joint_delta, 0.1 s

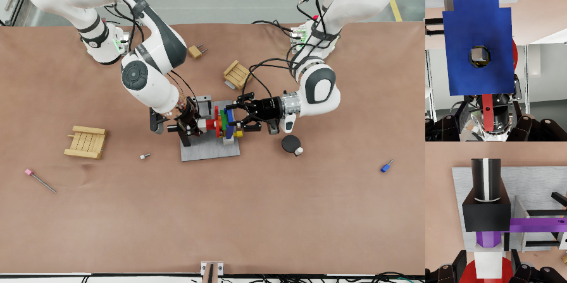R joints 31 25 10 -105 20 138 110, 485 -35 179, -6 33 -94, -99 -12 3, 62. L joints -19 19 -8 -130 -114 113 -24, 479 73 239, 12 -99 -10, 99 12 5, 62. Camera 827 30 932, -34 -2 -94, 0 100 -2

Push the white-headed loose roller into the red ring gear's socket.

R500500500500500500500501 L510414525488639533415526
